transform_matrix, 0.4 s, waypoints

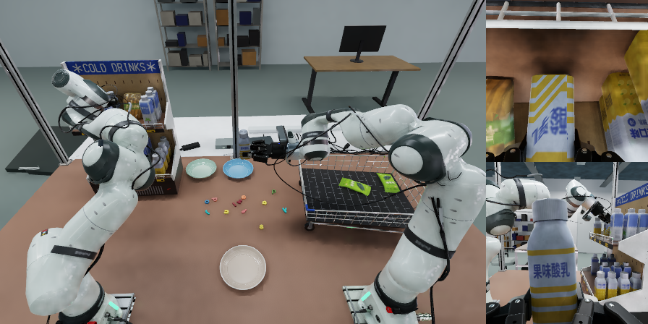R 470 -29 412, 1 100 1, 100 -1 1, 47. L 773 636 497, 75 4 -66, -3 100 3, 46. Camera -361 8 996, 79 -3 -61, -4 -100 0
right matrix: -0.013 1.000 0.010 0.470 -0.007 -0.010 1.000 -0.029 1.000 0.013 0.007 0.412; gripper: 0.047
left matrix: -0.658 -0.029 0.752 0.773 0.005 0.999 0.042 0.636 -0.753 0.032 -0.657 0.497; gripper: 0.046

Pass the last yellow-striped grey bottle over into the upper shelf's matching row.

right matrix: 0.002 1.000 0.005 0.473 0.003 -0.005 1.000 -0.020 1.000 -0.002 -0.003 0.407; gripper: 0.007
left matrix: -0.656 -0.026 0.754 0.773 0.004 0.999 0.039 0.635 -0.755 0.029 -0.655 0.497; gripper: 0.007
